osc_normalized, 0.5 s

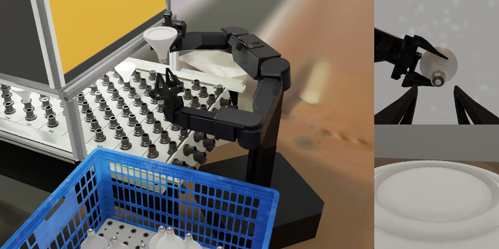R 498 185 573, 59 80 -11, 81 -59 1, 70. L 493 183 469, 16 -24 96, 84 55 0, 49. Camera 880 1477 1156, -29 -77 -56, -94 35 0

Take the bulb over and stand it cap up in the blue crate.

[0.000, 0.000, 0.000, 0.000, 0.000, 0.000, -0.33, 0.015, 0.004, 0.219, 0.018, 0.075, -0.006, 0.00]
